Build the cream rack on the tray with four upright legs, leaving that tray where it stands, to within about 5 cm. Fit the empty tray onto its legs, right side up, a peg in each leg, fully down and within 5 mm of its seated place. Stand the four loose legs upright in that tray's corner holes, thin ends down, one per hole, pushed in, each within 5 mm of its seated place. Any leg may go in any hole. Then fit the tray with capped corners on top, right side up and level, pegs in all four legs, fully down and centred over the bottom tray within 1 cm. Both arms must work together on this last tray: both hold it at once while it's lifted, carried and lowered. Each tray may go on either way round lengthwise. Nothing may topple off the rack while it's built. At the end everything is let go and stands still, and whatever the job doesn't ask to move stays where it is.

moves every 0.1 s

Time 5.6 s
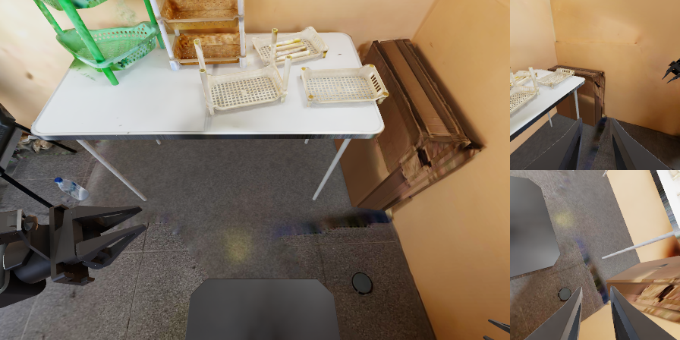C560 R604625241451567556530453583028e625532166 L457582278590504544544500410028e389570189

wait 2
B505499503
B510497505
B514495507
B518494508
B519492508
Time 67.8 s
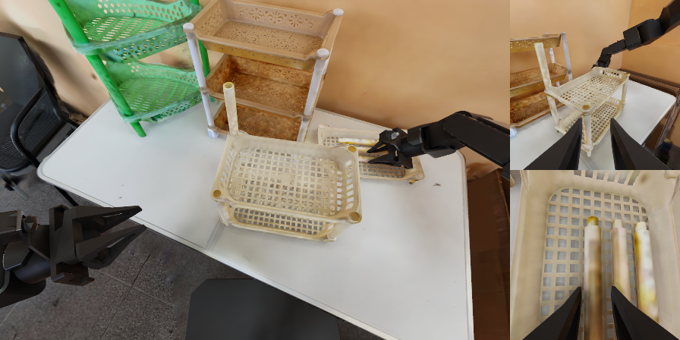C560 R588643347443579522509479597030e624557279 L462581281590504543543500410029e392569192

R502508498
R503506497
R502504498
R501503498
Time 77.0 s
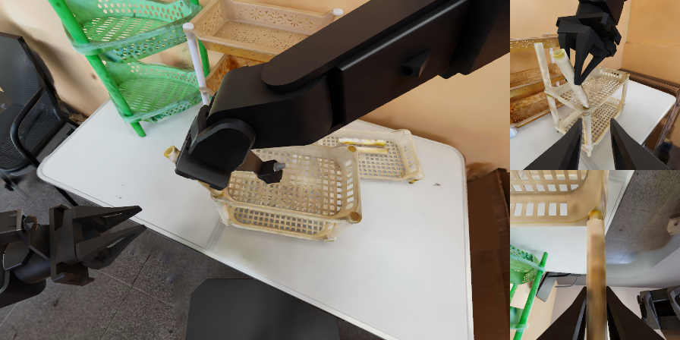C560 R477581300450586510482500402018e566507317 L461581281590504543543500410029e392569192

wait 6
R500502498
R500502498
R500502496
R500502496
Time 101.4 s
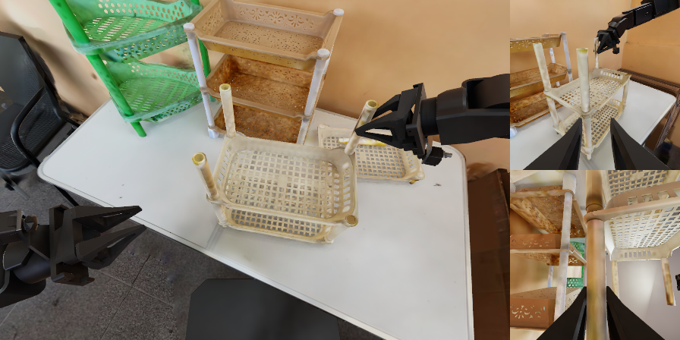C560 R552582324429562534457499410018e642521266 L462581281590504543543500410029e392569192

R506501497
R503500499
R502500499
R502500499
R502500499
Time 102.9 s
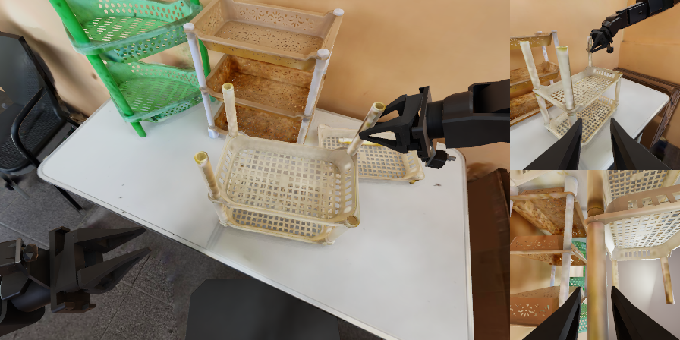C560 R553583323429562535456499410030e643521263 L466581272590505543543499410029e396568184

R509490496499501501500 L507495489
R520481490497503502500 L501497498
R530475490498505502500
R521479496496508503500
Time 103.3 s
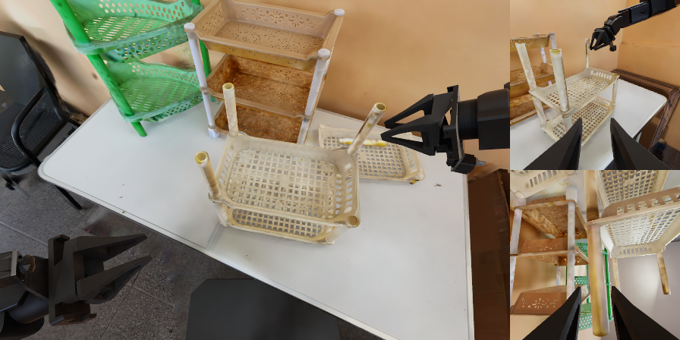C560 R562579319430563535450493413030e646517255 L466581271590504543543499410029e397568182

R510488499491512505500
R503496501489512506500
R502500501489512506500
R505505503488513505500
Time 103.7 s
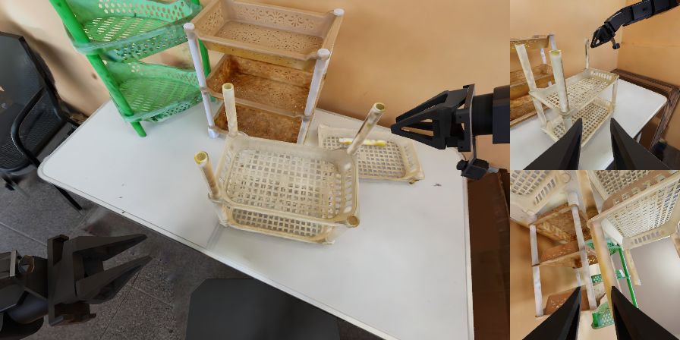C560 R565577321432563539436476427030e647516252 L467580270590504542543500409029e397568182

R504506502488513505500
R505510502487513505500
R504512501487512505500
R506515504487513504500
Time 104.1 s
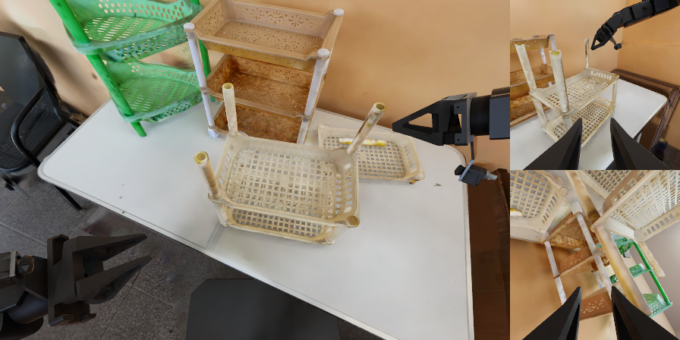C560 R568580323436565541426460447030e647517252 L467580271590504543543500410029e397568182

R506516505487513505500
R505517506487512505500
R506519508487513505500
R508519510487513505500
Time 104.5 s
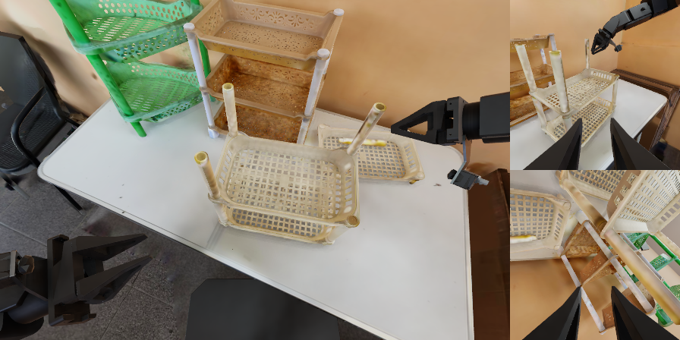C560 R571586325438567541422446470030e647518254 L467580271590504543543500410029e397568182

R508520510487513505500
R509520512487514504500
R509521511487514504500
R508520512488513505500
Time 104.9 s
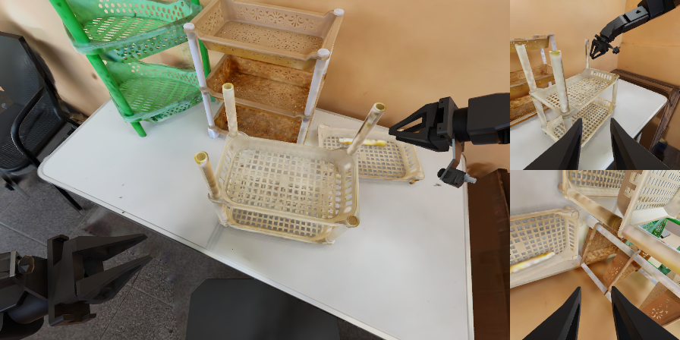C560 R575593328441570539423437497030e645521257 L467580271590504543543500410029e397568182

R509521513488513505500
R510521514487514504500e495514510
R510520515488514504500e495514510
R509519515488514506500
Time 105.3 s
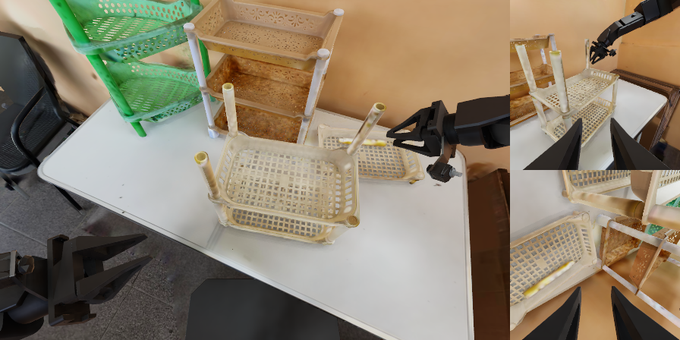C560 R579601332443574537429434524030e644525261 L467580271590504543543500410029e397568182

R510520516488514505500
R511520517488514504500
R510520515488514504500
R510519515488514505500
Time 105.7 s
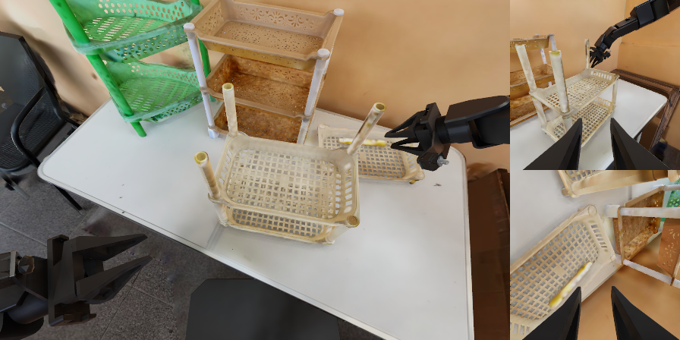C560 R583609336445576534441436549030e642528265 L467580270590504543543500410029e397568182

R510519515488514505500
R511520516488515504500
R510519516488515504500
R510519515488514504500
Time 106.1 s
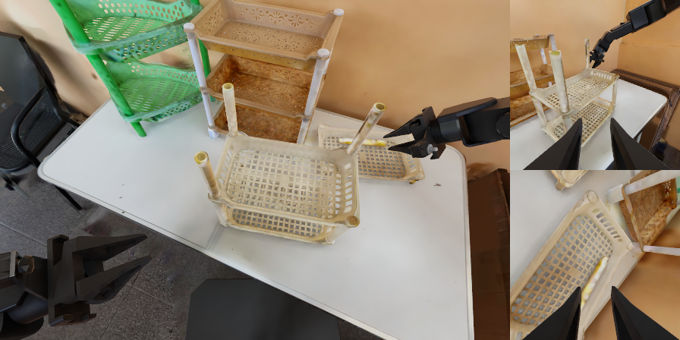C560 R586615340446578531455442568030e639532269 L467580270590504543543500410029e397568182

R510518514488514505500
R509518514488515505500
R510517513488515504500
R509516513488514504500
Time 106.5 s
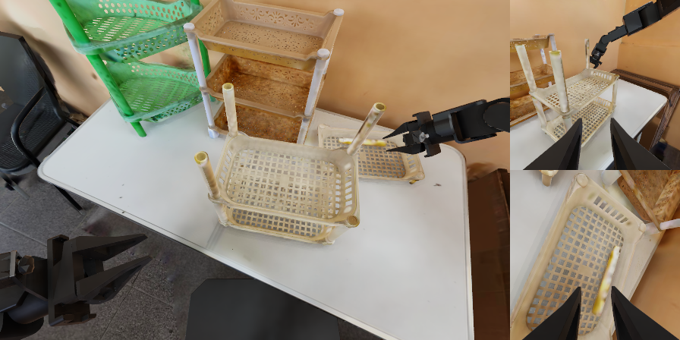C560 R590622343447580527474454585030e636536274 L467580270590504543543500410029e397568182

R508514512489514504500
R505509510494509502500
R504508508494508502500
R503507506492509504500
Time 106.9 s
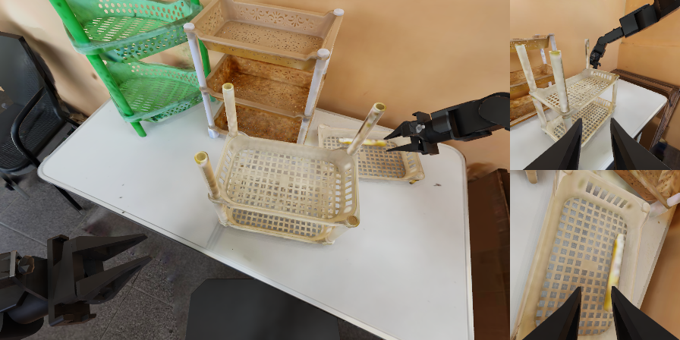C560 R593626346447581525491466593030e633538278 L467580270590504543543500410029e397568182

R502508508493508503500
R501506506496506502500
R501505506496506502500
R501505504494507503500
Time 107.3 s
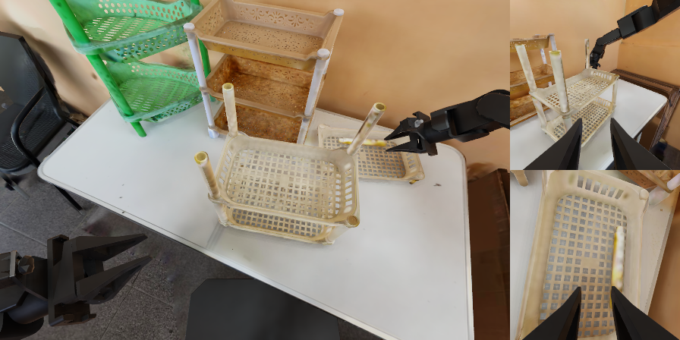C560 R594628347447581523501473596030e631540280 L467580270590504543543500410029e397568182

R501507506493508503500
R500505506494507503500
R500503505497504501500
R499501503
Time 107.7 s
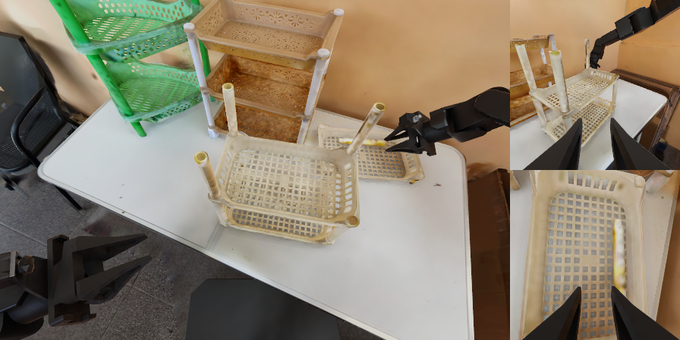C560 R595630348446582522508479597030e629541282 L467580270590504543543500410029e397568182

R497500502
R496500502
R496500502
R496500502
R498500501
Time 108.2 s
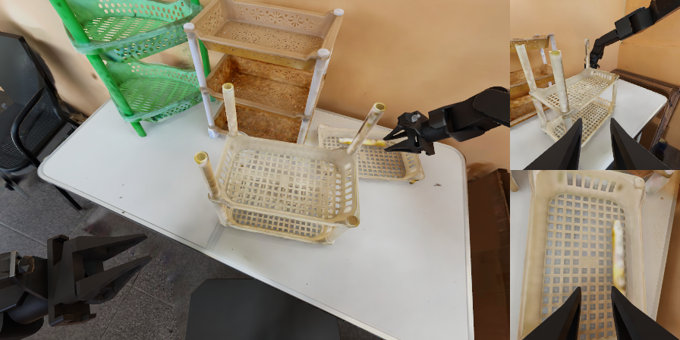C560 R595630349446581522508479597030e629541282 L467580270590504543543500410029e397568182

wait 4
B505502500
B509503501
B514505501
B517506501
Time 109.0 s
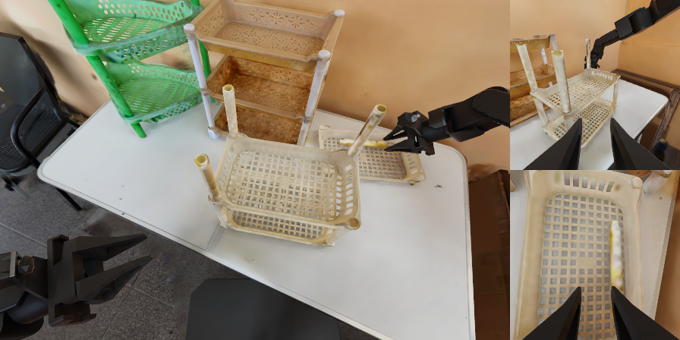C561 R589627342446581522508479598030e623538276 L461577263590504543543500410029e393565174

B518507501
B519507501
B519507501
B519507501
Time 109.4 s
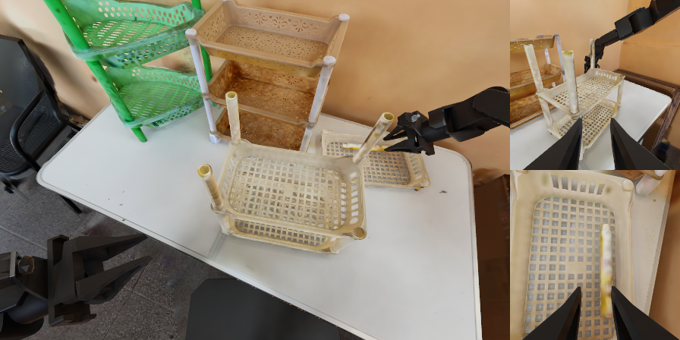C560 R588631342446581521507479598030e622543276 L460582262590504544544500410029e392569173

B519507501
B518507501
B518507501
B518507501
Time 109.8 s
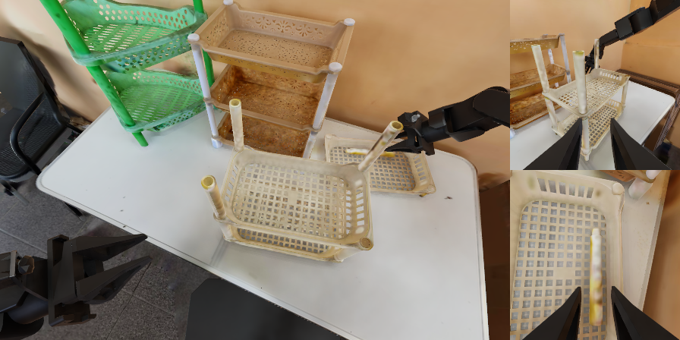C560 R594630343446581521506479598030e629542277 L468580262589504545545500410029e400568171

B514505501
B510504501
B505503501
hold
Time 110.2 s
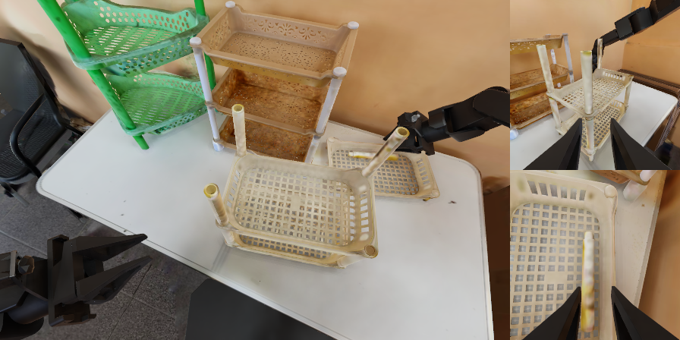C560 R590626351446581521507479598030e624538285 L463576271590504544544500410029e395564181

hold
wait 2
R500511500500500501500
R501521500
R502523497
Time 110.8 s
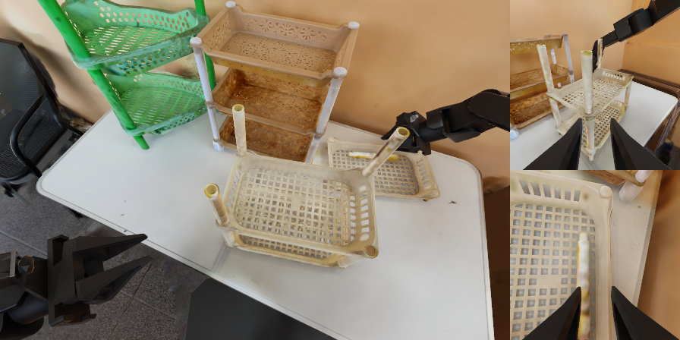C560 R590627352444580523508478597030e623539286 L463576271590504544544500410029e395564181

R503523493498500500500
R505520495
R506522495
R503520494
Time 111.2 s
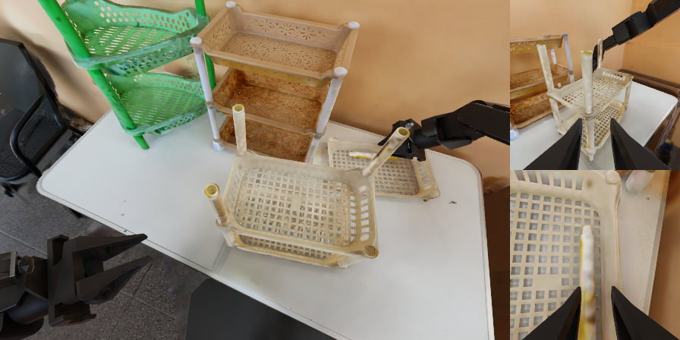C560 R590634352443579523509478597030e620543287 L463576271590504544544500410029e395564181

R502516495
R503514496
R502513495
R502514495
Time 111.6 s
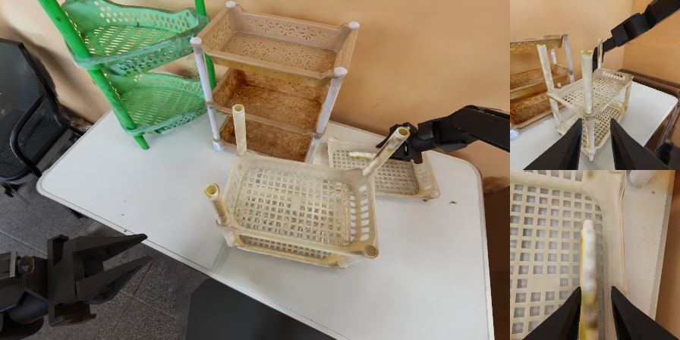C560 R590637352443579523509478597030e618544288 L463576271590504544544500410029e395564181

R501514494
R502512495
R502509494
R502507495
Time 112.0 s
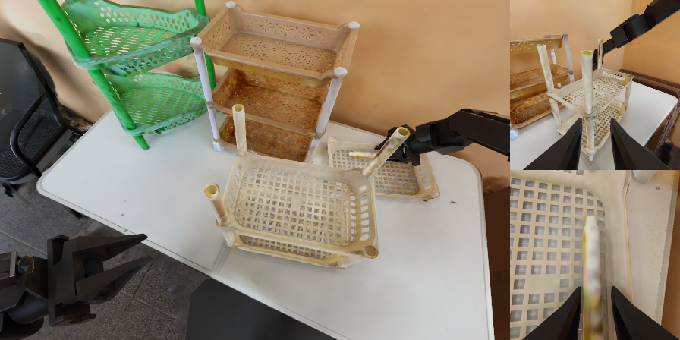C560 R590639352443579523509479597030e617546289 L463576271590504544544500410029e395564181

R501506495
R501506495
R501505496
R500502498
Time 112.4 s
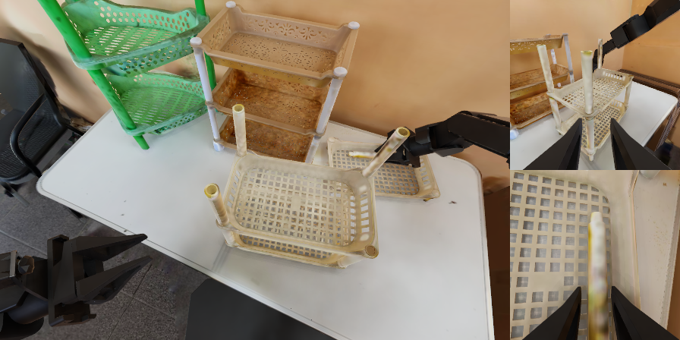C560 R591641351444580522508479598030e617546289 L463576271590504544544500410029e395564181

hold
hold
R500500500499500501470
R500500500499500501470
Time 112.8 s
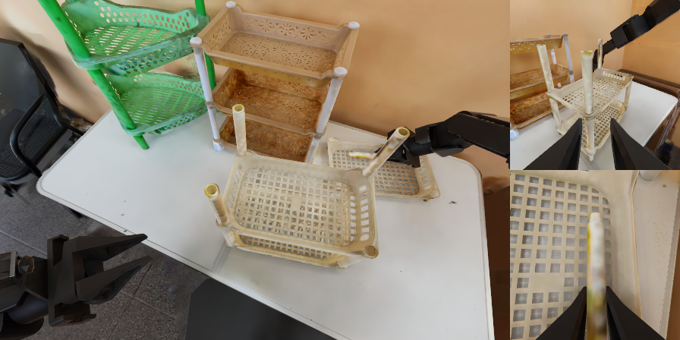C560 R590641351443579521508480598019e616546289 L463576271590504544544500410029e395564181

R501501501500500499482
R500500501500500499482
R500500500500500500482
hold
